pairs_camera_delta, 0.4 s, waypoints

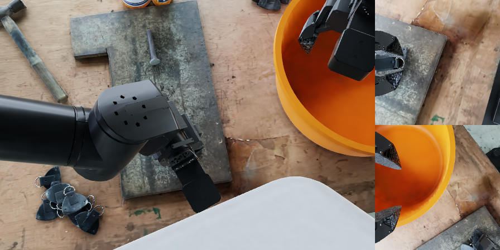R 243 -114 694, 0 30 95, -91 -40 13, 67. L -4 59 820, 13 24 96, -87 49 -1, 21. Camera 839, 0 -31 -95

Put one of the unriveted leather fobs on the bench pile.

R: position x=+0 y=+0 z=+0 grip=-1 | L: position x=+0 y=-5 z=-17 rotation rx=+0.0 ry=+0.1 rz=+0.4 grip=-21
